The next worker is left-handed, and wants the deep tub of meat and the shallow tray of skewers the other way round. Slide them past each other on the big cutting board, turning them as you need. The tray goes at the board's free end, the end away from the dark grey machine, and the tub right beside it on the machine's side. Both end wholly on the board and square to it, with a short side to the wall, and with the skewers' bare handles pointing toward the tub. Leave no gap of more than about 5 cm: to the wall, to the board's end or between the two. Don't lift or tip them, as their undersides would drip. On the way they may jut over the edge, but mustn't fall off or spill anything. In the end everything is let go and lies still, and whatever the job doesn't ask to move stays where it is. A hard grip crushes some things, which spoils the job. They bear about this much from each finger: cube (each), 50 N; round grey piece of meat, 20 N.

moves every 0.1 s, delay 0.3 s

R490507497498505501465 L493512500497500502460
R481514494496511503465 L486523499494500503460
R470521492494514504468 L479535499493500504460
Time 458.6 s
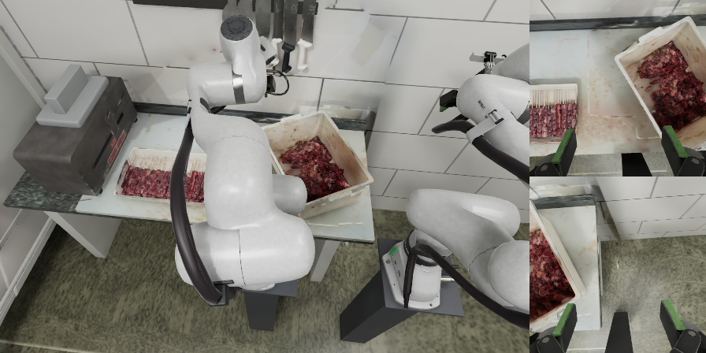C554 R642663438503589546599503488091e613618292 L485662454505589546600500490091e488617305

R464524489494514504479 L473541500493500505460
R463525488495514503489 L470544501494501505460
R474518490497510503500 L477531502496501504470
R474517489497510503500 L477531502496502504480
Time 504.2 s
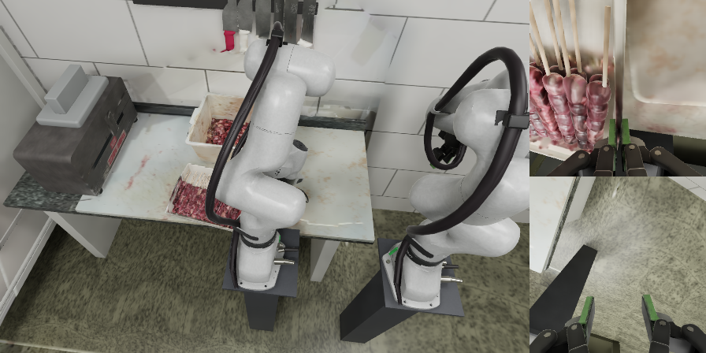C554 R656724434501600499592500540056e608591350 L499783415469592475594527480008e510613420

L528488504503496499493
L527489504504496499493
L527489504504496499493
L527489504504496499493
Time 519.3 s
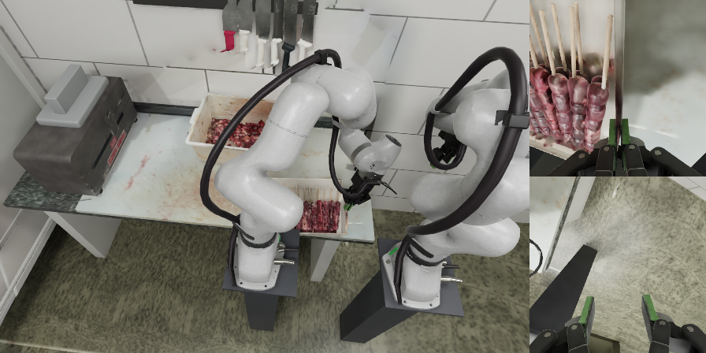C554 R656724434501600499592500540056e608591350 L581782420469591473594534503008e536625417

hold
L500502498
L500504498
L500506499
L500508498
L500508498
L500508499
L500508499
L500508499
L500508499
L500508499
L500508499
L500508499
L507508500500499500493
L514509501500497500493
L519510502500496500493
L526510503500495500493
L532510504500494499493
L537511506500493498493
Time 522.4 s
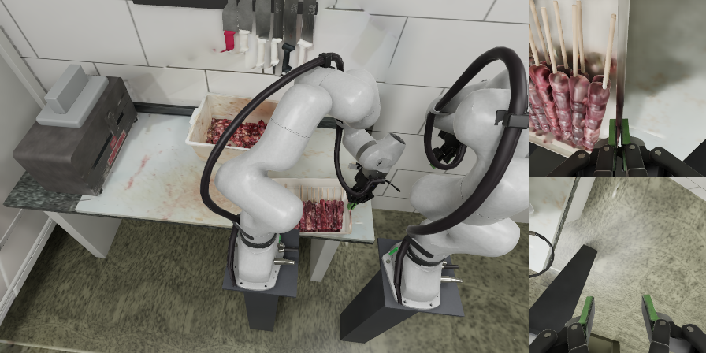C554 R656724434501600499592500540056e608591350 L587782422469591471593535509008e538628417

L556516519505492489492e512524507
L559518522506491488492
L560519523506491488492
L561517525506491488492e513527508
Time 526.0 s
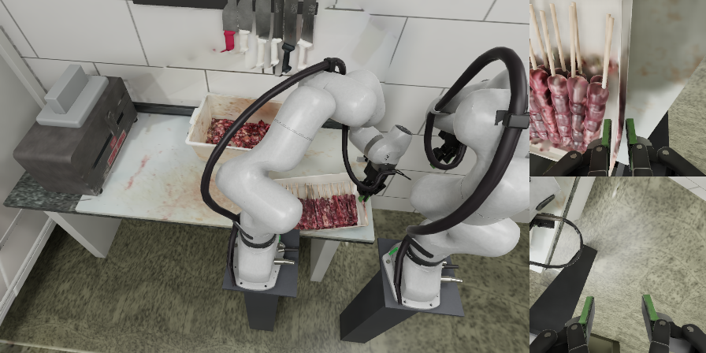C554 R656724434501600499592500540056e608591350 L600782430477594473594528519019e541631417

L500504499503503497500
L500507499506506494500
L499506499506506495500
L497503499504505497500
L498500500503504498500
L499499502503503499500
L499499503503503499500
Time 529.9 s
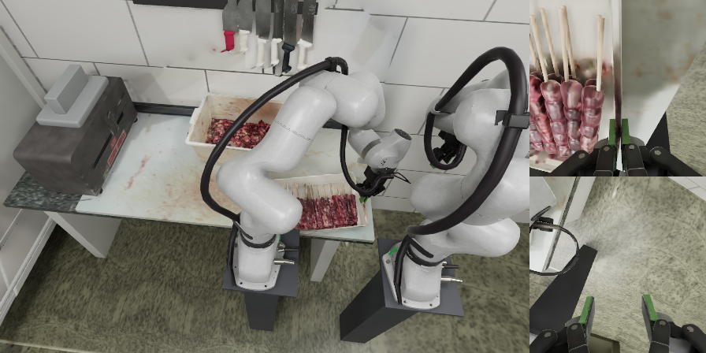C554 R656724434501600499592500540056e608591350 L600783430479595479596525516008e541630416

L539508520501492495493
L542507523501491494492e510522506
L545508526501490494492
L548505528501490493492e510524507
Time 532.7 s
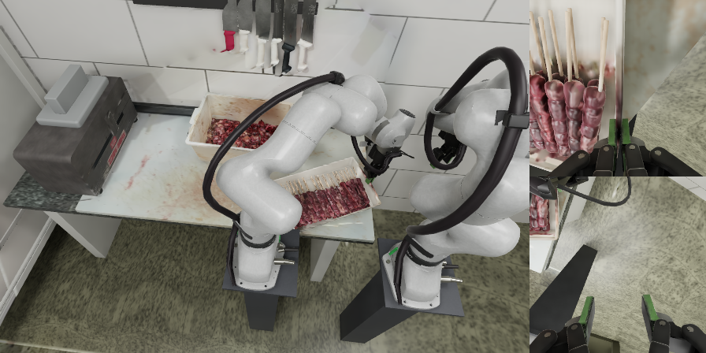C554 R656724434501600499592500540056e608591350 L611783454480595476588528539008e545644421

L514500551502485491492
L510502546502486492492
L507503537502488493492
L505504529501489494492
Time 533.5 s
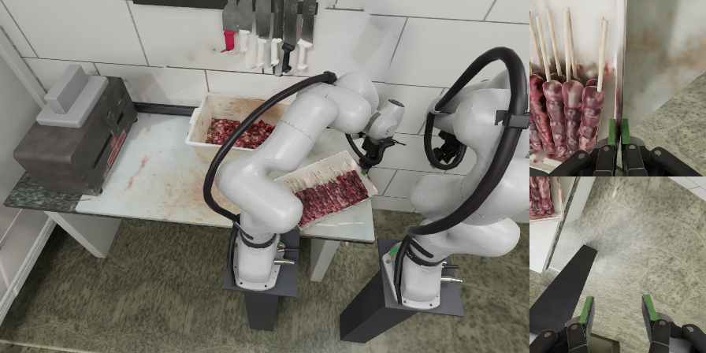C554 R656724434501600499592500540056e608591350 L608783467486596475582526551008e542647425

L489507526502488495492e488501510
L484506529502487495492
L480507529502487495492
L478506527502488496492e485496510
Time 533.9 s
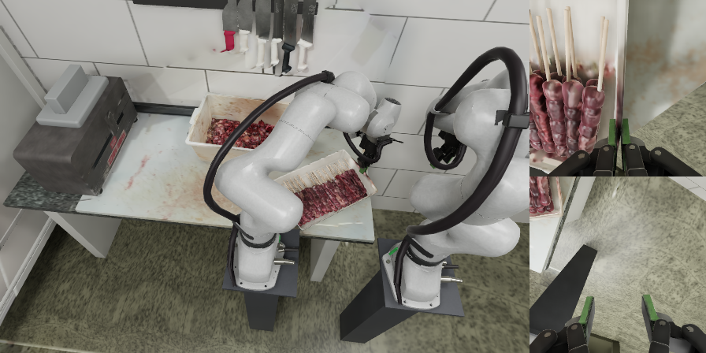C554 R656724434501600499592500540056e608591350 L606783469488596474580525554008e541647426

L473506529502486496492
L470508528502487496492e482495511
L467507529502486496492
L467506527502487497492
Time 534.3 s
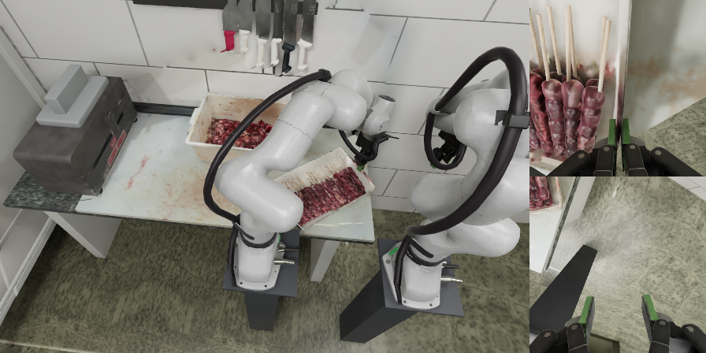C554 R656724434501600499592500540056e608591350 L604783472489596473578525558008e539646428

L470507520501489497492
L473509515501490497492
L475508512501490498492
L472507513501489498492e486494507
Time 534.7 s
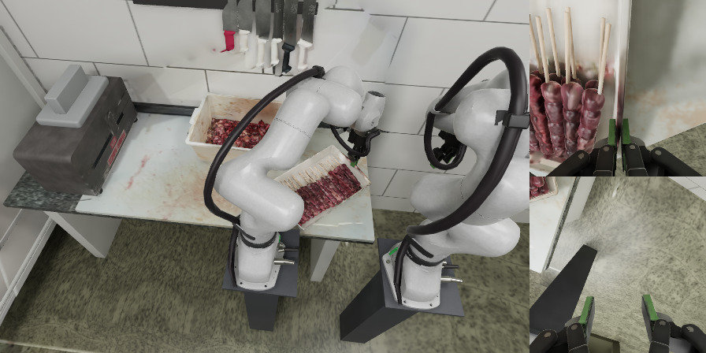C554 R656724434501600499592500540056e608591350 L596783479493596474572523566008e536645429

L472507513501489497492
L471504514500489498492e485493507
L469506514500489498492
L472507511500490498492
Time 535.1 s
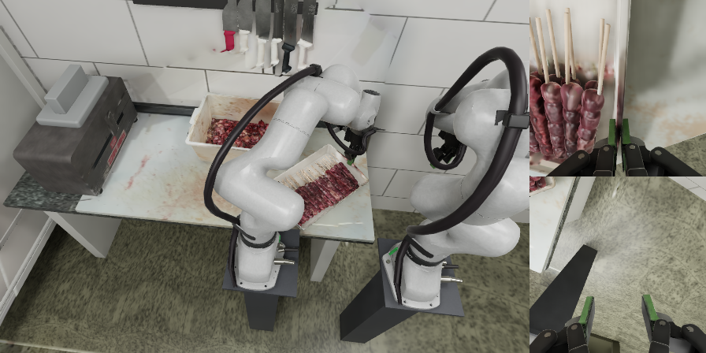C554 R656724434501600499592500540056e608591350 L594784481494596474570522568008e534644430

L479504507500492498492
L483503504500493498492
L485505503500493498492
L486506502500493498492
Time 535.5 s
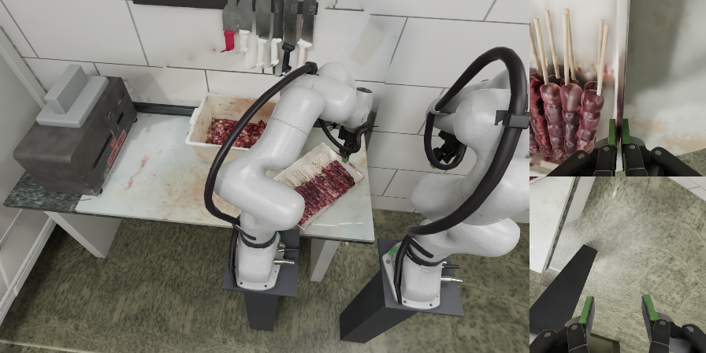C554 R656724434501600499592500540056e608591350 L588784485496597474566522572008e532643431

L488506501499494498492
L489508500499494498492
L490507499499495498492
L490506499499495498492
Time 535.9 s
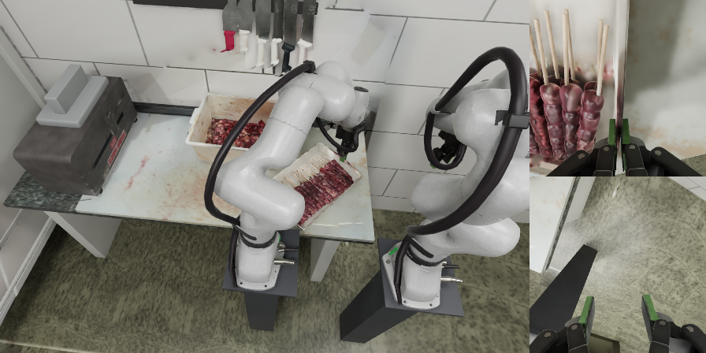C554 R656724434501600499592500540056e608591350 L586784486497597475565521573008e531643432

L500500500500500500492
hold
hold
hold
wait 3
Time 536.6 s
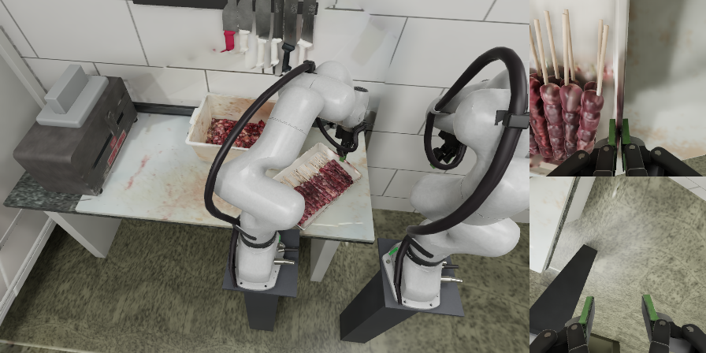C554 R656724434501600499592500540056e608591350 L586784486496597475565521573008e531643432

hold
L500500500500500500517
L500500500500500500517
L500500500500500500517
L502500500500500499507
L504499499
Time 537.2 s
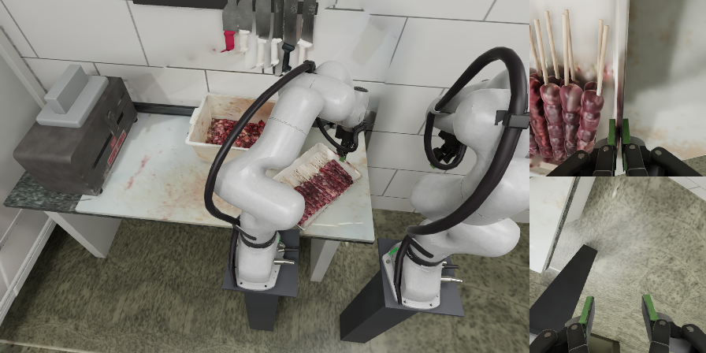C554 R656724434501600499592500540056e608591350 L586784486496597475565522573022e531643431

L504499499
L504499499
L504499499
L503499500
L503499500
L502499500
hold
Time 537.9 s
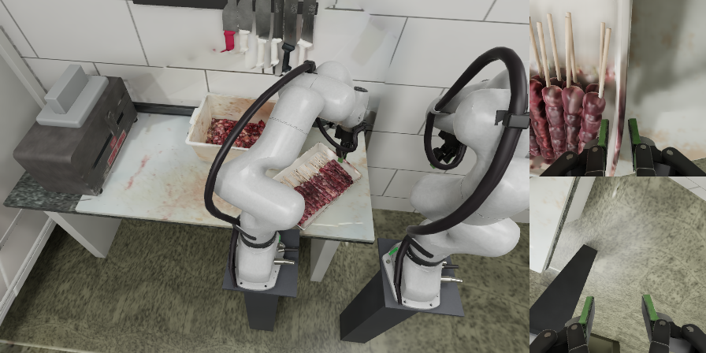C554 R656724434501600499592500540056e608591350 L586784486496597475565522573025e531643431

hold
L500485501
L498472500
L496458499
L493449495
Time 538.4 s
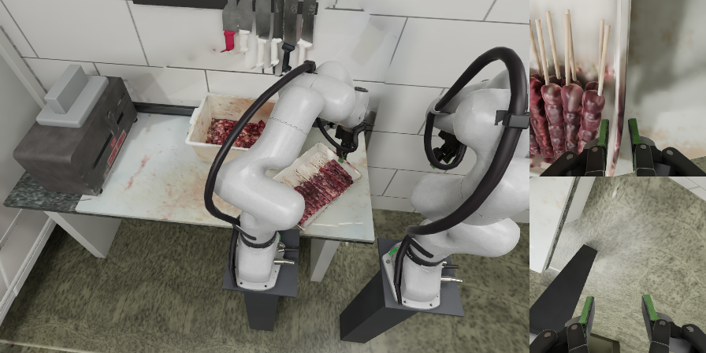C554 R656724434501600499592500540056e608591350 L586783486496597475565522573025e531641431

L491445492
L491456490
L490458489498501500500
L489458488498503500500
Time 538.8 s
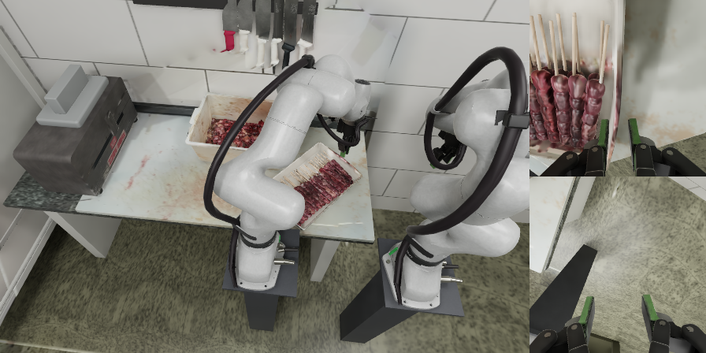C554 R656724434501600499592500540056e608591350 L587772488497597477565519573025e529635429

L488455489498504500500
L489462490498504500500
L484461491498505499531
L479461491498507499531
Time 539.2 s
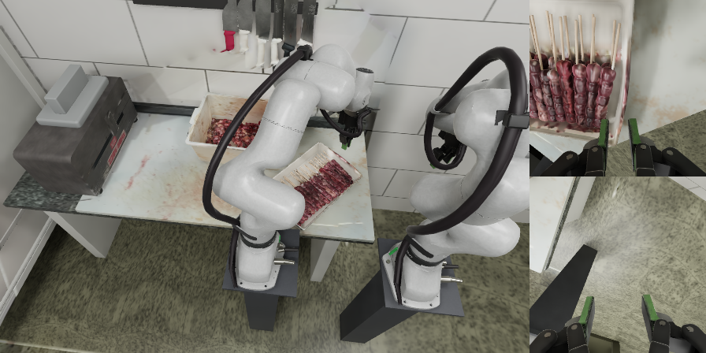C554 R656724434501600499592500540056e608591350 L585759487497597477566519572025e526627425

L475458492499508499527
L478466492499506499517
R492502499500498500468 L471469493499507499507
R485503498500497500468 L464473493499507499500
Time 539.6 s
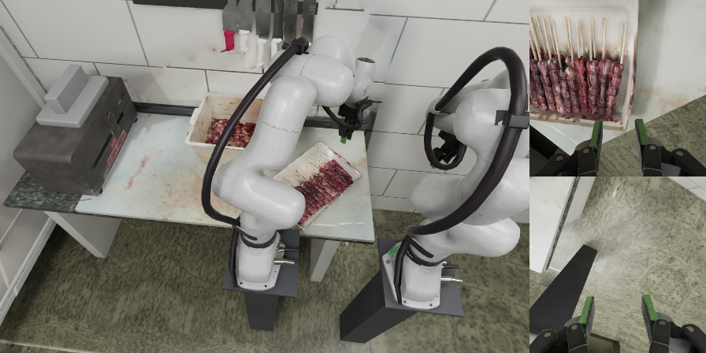C554 R656724434501600499592500540056e608591350 L582748486497597477570518569049e522619421

R477504497500496500472 L457475494499508499500
R478504496501497500482 L464480494499507499500
R470505494501497500492 L461484494499507499500
R465506492502497500500 L458489494499508499500
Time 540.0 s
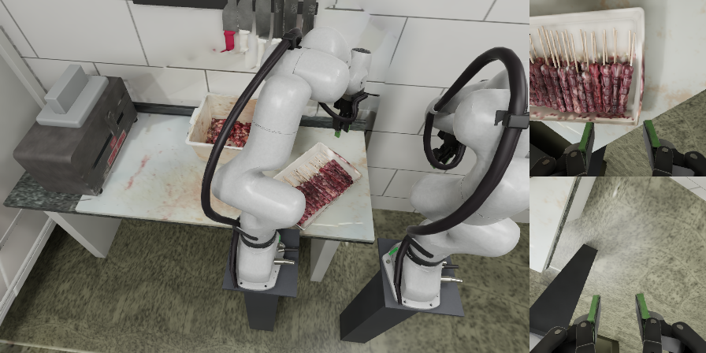C554 R655724434500600498591500541033e607591350 L574740487497598479575517564057e517613417

R458506490502496500500 L453491495499508499500
R465505491503497499500 L460494496500507499500
R466504490503498498500 L458495498501507499500
R465505491503498498500 L457496500502508499500
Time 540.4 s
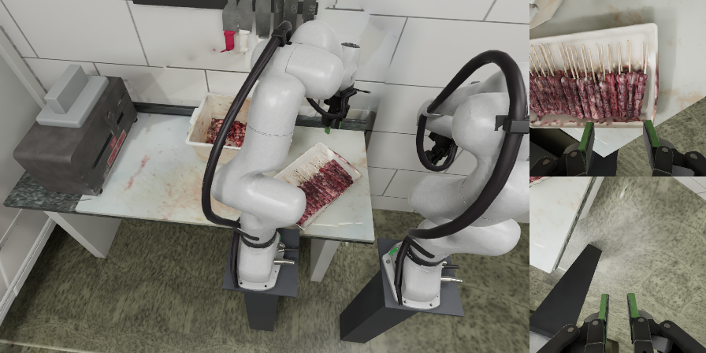C554 R645726433498600497589503545024e606591348 L562736487496598478579516559057e512608413

R461506491504498498500 L452498501502508499500
R468505492504499498500 L460498502502507499500
R468506492504500498500 L457498503502507499500
R467506492504500498500 L456498503503508499500
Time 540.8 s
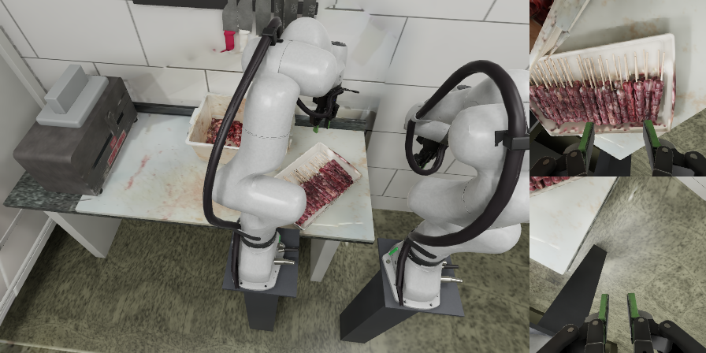C554 R633728431497600497587504550024e604592343 L549735486496597478583515554057e507605411

R463507492504499498500 L451498503503509499500
R470506494504500498500 L459498503503508500500
R469507493504500498500 L457498503503508500500
R468507493504500498500 L456498503503508500500
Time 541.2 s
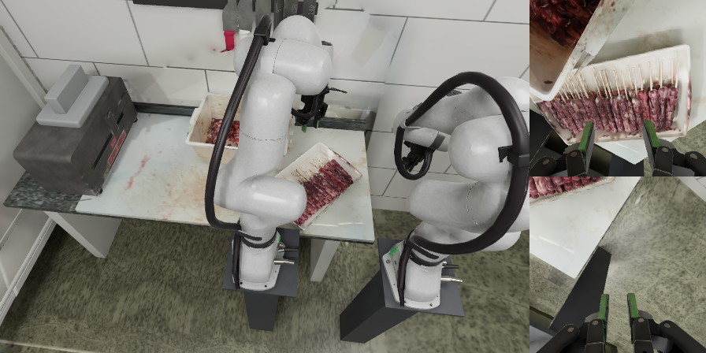C554 R624730429496600498585504552024e603593340 L539735487497598479586513549057e504603409

R463508492504499498500 L452498504503509499500
R471507494504499498500 L459498503502508499500
R470508494504499498500 L458498503502508500500
R469508494504500498500 L456498504503508500500
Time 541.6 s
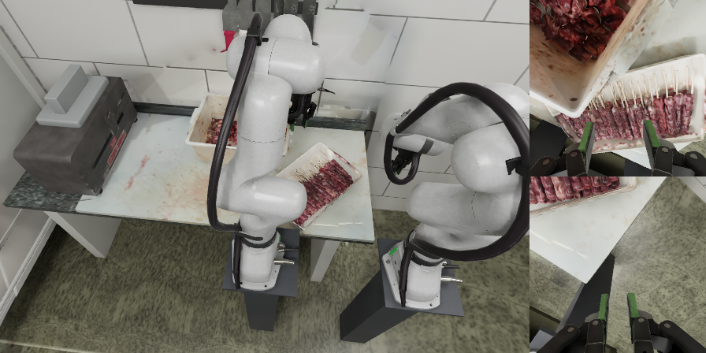C554 R614732427496600498584504554024e603593337 L527735488497598480589512544057e500601407

R464510493504500499500 L452499505503509500500
R470509494504500499500 L460499504502508500500
R468511494504500499500 L458498505502508499500
R467512494503499500500 L457498507502508499500
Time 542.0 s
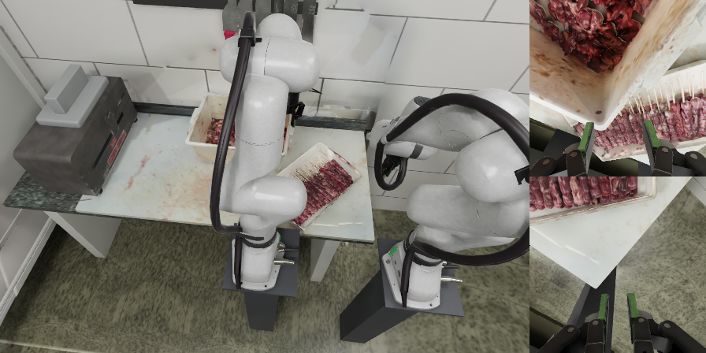C554 R604733426497600499582503557024e603593336 L514734489497598482592510538057e497600406

R462513493503499500500 L452499508503509499500
R469511495 L460499507502507500500
R466511496503500501500 L459499508502508500500
R463511497503500501500 L458499510502509500500
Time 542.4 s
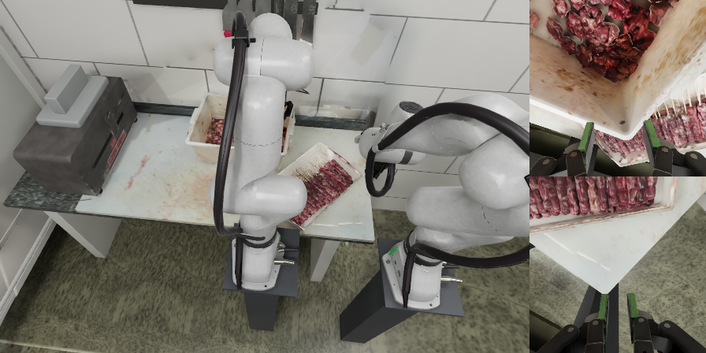C554 R594736424497600501580502560024e603593336 L502734490498598483594508532057e494600405

R458513496503499501500 L454500512502509500500
R464511496 L461500511502508500500
R463512496502500502500 L459500515502508500500
R462512496502500502500 L458501518502508500500
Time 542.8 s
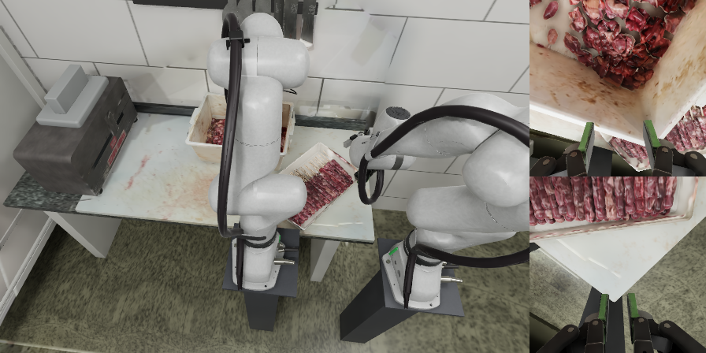C554 R585738422498600502578501563024e604593339 L491734492498599484596506526057e491600405

R457513496502499502500 L453502522502509500500
R464511496 L460504520501508500500
R464512497502499501500 L459506522501508500500
R464513498502499501500 L458507524501508500500
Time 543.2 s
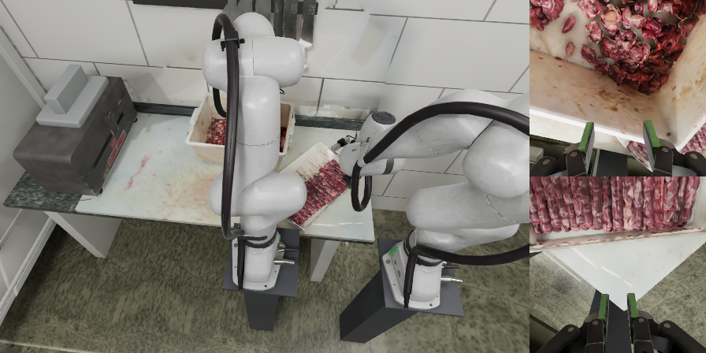C554 R574741421496600503576501565024e603592345 L480733494498599486598504519057e488600406

R461514498502499501500 L454507527501509500500
R467512499 L461507524500507500500
R464513498501500503500 L459507525500508500500
R462513498501500504500 L458507525500508500500
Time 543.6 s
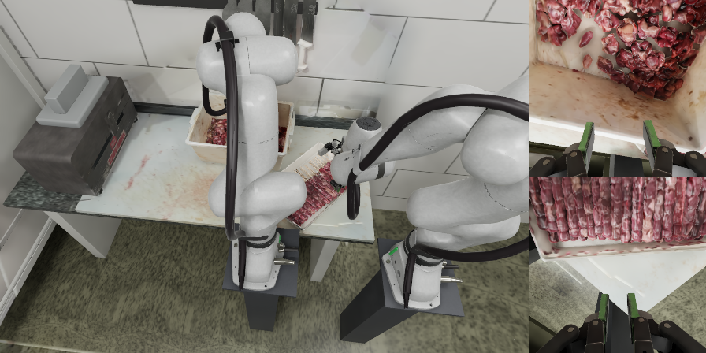C554 R564744419497600504574499568024e603592352 L468733498499599488599503513057e485602408

R456515496500499504500 L454507526500509500500
R459513494499500506500e526510571 L461506522499507500500
R454515491499500506500e517515569 L460506521499507499500
R452518488498499506500 L458506522498508499500
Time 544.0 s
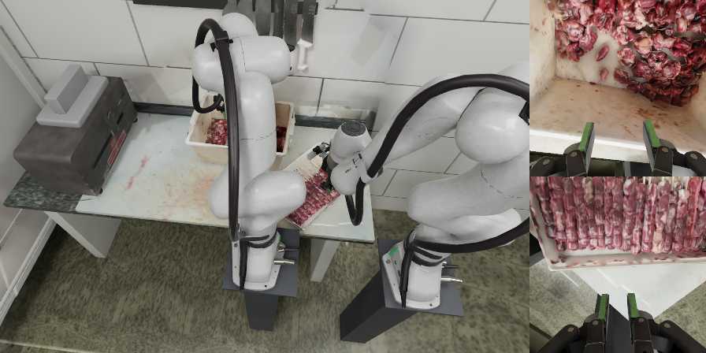C554 R557746419499600506571496570024e605593365 L457734504498599490600502506057e481605412

R449520486497499505500 L454506523498509499500
R459516487497499503500 L462506520498507499500
R460516489498499502500 L461507520498507499500
R461516490499499501500 L460507521498508498500
